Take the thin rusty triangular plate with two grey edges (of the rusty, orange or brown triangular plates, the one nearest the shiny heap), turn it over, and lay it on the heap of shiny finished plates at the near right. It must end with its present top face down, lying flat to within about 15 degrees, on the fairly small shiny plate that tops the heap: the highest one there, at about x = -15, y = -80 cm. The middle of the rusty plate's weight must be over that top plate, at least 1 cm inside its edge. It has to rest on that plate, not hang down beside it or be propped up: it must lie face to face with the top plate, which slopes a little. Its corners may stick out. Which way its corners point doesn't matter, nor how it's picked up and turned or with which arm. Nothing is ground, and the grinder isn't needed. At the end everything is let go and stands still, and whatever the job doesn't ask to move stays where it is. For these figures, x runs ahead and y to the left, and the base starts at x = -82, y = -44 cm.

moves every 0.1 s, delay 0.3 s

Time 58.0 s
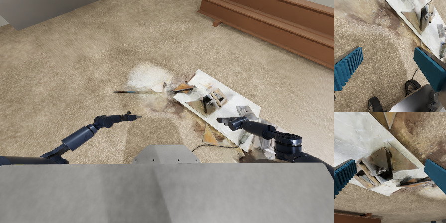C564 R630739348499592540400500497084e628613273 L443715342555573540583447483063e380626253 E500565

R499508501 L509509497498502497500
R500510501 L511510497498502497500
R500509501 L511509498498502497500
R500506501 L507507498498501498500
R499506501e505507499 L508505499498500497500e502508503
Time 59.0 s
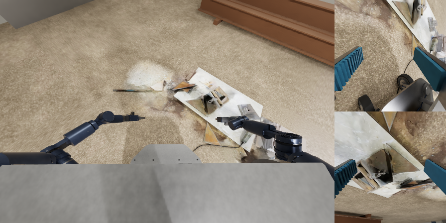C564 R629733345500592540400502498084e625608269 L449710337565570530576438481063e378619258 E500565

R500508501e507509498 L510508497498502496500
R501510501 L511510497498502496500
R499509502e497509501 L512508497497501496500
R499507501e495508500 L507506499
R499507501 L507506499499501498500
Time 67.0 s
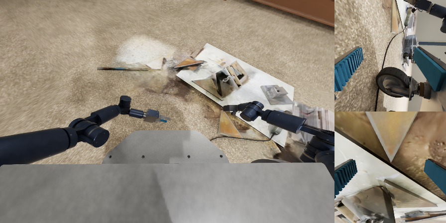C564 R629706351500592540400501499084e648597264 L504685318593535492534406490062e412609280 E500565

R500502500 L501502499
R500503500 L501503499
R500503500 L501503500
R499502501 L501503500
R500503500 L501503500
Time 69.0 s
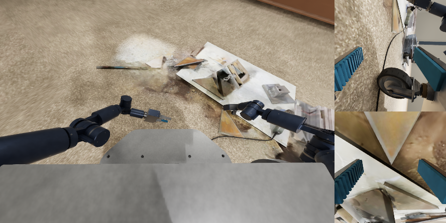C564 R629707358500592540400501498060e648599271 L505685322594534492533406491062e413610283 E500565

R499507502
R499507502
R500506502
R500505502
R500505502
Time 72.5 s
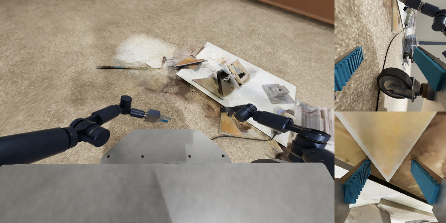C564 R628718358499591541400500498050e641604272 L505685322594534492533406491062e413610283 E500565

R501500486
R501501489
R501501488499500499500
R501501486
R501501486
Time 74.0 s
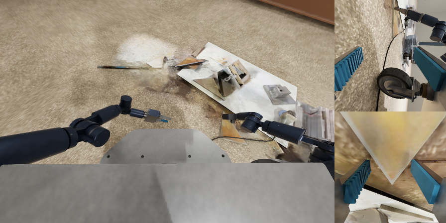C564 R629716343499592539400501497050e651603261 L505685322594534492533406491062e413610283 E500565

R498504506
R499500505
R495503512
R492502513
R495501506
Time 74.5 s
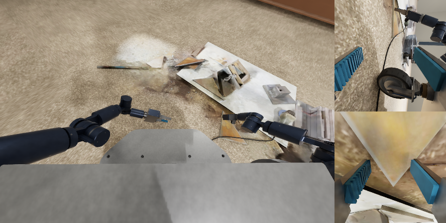C564 R629716342499592538400501496049e651603260 L505685322594534492533406491062e413610283 E500565

hold
hold
R500497500500500500509
R500495500500500500509
R498497503499500500500
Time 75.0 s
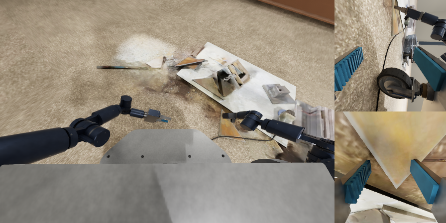C564 R629716345499592538400501496049e649603263 L505685322594534492533406491062e413610283 E500565

R497499507498500500500
R498499506
R497500506498501500500
R497501506
R496499507498500500500
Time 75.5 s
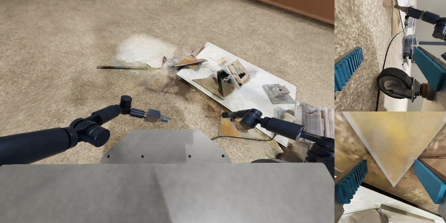C564 R628715347498593537400500496058e649602265 L505685322594534492533406491062e413610283 E500565

R497500505
R498500504
R498501503499500499500
R498501504
R498501504499500500500
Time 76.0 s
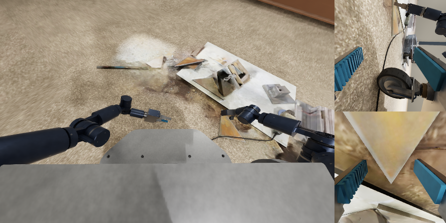C564 R627715349499594534400500496058e646602269 L505685322594534492533406491062e413610283 E500565

R499501503
R499500503499501500500
R499501502
R499503501
R500503501
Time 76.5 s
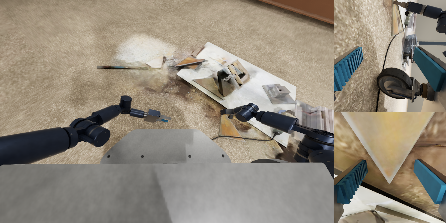C564 R626716350499595531400500496058e644602271 L505685322594534492533406491062e413610283 E500565

R500502501
R500503500
R500503500
R500503500
R500502500
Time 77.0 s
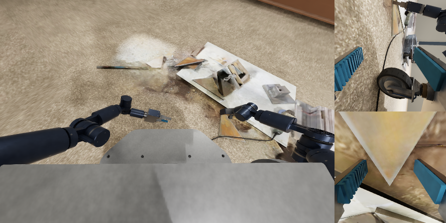C564 R626717351500595531400501496058e642602272 L505685322594534492533406491062e413610283 E500565

R500502500
R500503500
R500502500
R500502500
hold
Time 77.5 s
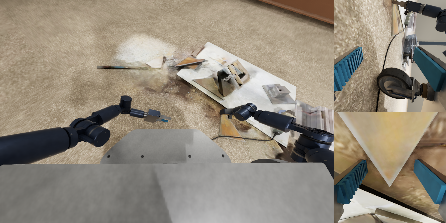C564 R626718351500595531400501496058e642603273 L505685322594534492533406491062e413610283 E500565

hold
R501501500
R500502500
hold
hold
hold
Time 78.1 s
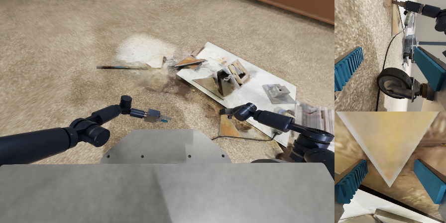C564 R626718351500595531400501496058e641603273 L505685322594534492533406491062e413610283 E500565

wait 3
R501501500499500500460
R503501500499500500460
R502500500500500500460
R501500500500500500460
R501500500500500500460
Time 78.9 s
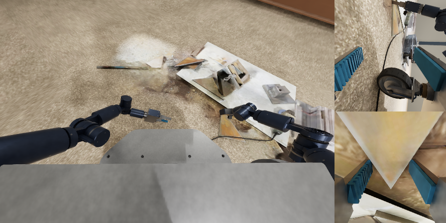C564 R626719351500595531400501496046e641603273 L505685322594534492533406491062e413610283 E500565

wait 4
R501500499
R501500498
R501499497
R502499495
R503500494
R503500493
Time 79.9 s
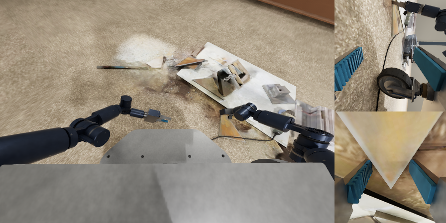C564 R626719350499595531400500496046e641603273 L505685322594534492533406491062e413610283 E500565

R503500492
R503500491500501500490
R502500489
R501501488
R501501487
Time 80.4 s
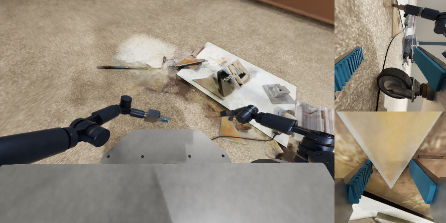C564 R627719347499595531400500497045e645603269 L505685322594534492533406491062e413610283 E500565

R500500487
R500500487
R499500487500499500490
R500501492
R500501493
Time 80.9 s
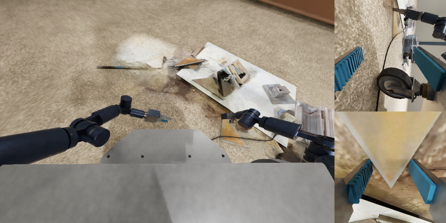C564 R627718340499595531400500497045e648603265 L505685322594534492533406491062e413610283 E500565

R498500492500499500490
R498500491500498500490
R499500492
R499500493500499499490
R499500493
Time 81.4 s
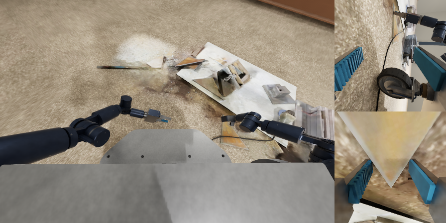C564 R626718336498595531400500495045e651602262 L505685322594534492533406491062e413610283 E500565

R499500494500499500490
R500501496
R500501496500499500490
R499500496
R499500496
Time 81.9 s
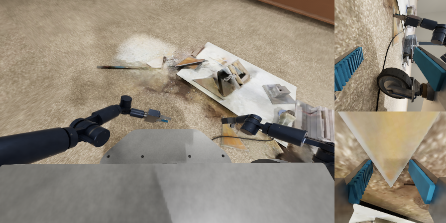C564 R626718333498595531400501493045e652602259 L505685322594534492533406491062e413610283 E500565

R499501496500499500490
R499501496
R499500497
R499500498
R500500498500499500490
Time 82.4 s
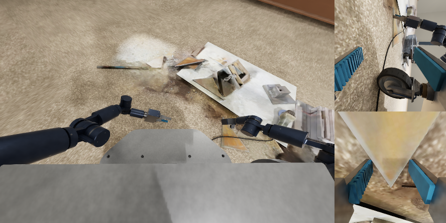C564 R625718332498595531400500492044e653602258 L505685322594534492533406491062e413610283 E500565

R500501497
R499501497
R499500497
R499500498
R500500498500499500490
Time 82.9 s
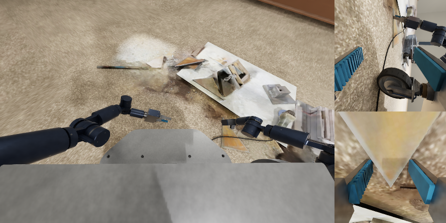C564 R624718331498595532400500491044e653602257 L505685322594534492533406491062e413610283 E500565

R500501498
R500501497
R499500497
R499501497
R499501498499499500490
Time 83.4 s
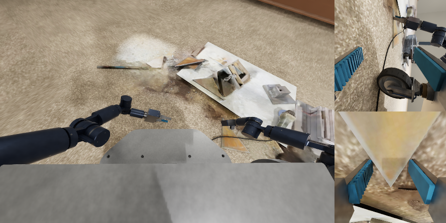C564 R624718330497595532401500490044e653602257 L505685322594534492533406491062e413610283 E500565

hold
hold
hold
hold
R499500499
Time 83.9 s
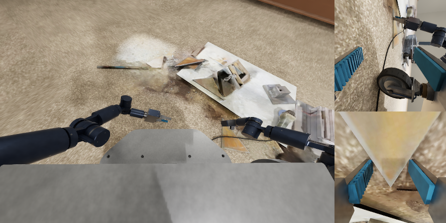C564 R624718329497595531401500489044e654602257 L505685322594534492533406491062e413610283 E500565

R498500499
R495501498500498500490
R493501497500496500490
R490500497500495500490
R487500496500494500490
R492500497500496500490
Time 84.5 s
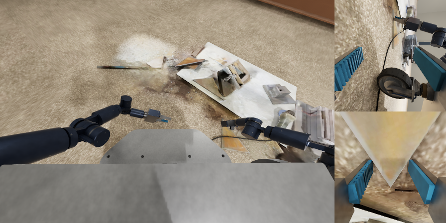C564 R623718328496595531401501487044e654602256 L505685322594534492533406491062e413610283 E500565

R500500500500500500490
R500500500500500500490
R501501502
R503500502
R502500501
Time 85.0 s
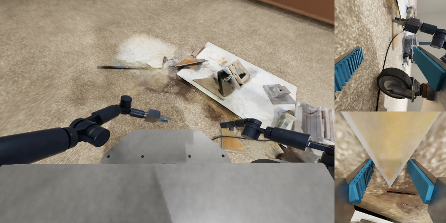C564 R621718327496595530402501482043e654602256 L505685322594534492533406491062e413610283 E500565

hold
hold
R500501500500500500514
R500501500500500500512
R499501500500500500508
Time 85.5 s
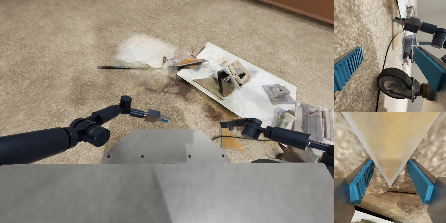C564 R621718327495595530402501482043e654602257 L505685322594534492533406491062e413610283 E500565

R498501500
R497501500
R497501500
R496501500
R496501499
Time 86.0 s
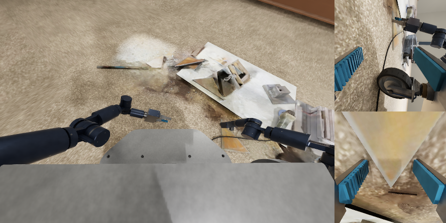C564 R621718327495595530402501482055e654602256 L505685322594534492533406491062e413610283 E500565

R496500499
R496500499
R495501498500498500500
R494501498
R493500497500497500500
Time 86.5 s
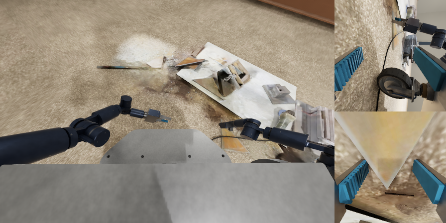C564 R619719326496595530402501482055e653603256 L505685322594534492533406491062e413610283 E500565

R492500497500496500500
R492501497500497500500
R491500497500497500500
R489500496500496500500
R489500496500496500500
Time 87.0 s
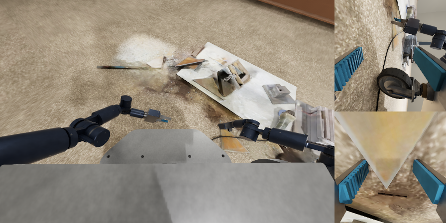C564 R616719325495595530403502477055e653603256 L505685322594534492533406491062e413610283 E500565

R488501496500495500500
R488501496500495500500
R488500496500495501500
R487500494500495501500
R487500495500495500500
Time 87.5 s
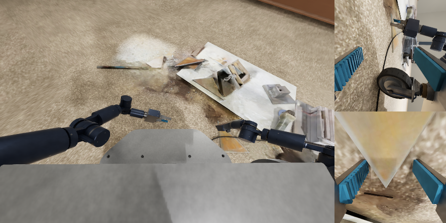C564 R611719323493595529405502469054e652604257 L505685322594534492533406491062e413610283 E500565

R487501495500495500500
R488501495500495500500
R488500495500495500500
R500500500500500500500
R500500500500500500500
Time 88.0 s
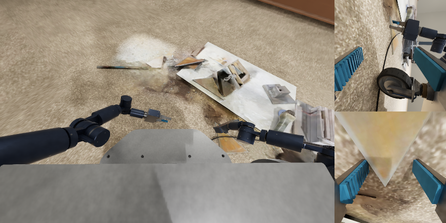C564 R605719321490595528408502461054e652604257 L505685322594534492533406491062e413610283 E500565

R495500498
R495500499
hold
hold
hold
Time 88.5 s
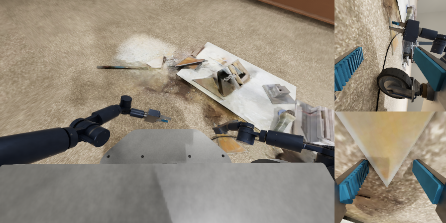C564 R604719320489595528409501460054e652604257 L505685322594534492533406491062e413610283 E500565

R499500500500499501500
R497500499
R497500499
R496501499500498501500
R496501499
R495500498500498500500
R494500498
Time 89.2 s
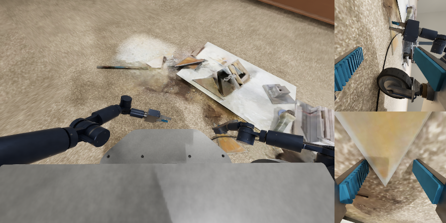C564 R603719320488595528409501458055e651604257 L505685322594534492533406491062e413610283 E500565

R493500498500497500500
R492500497500497500500
R492500497500497500500
R492500498500497501500
R493501498500497501500
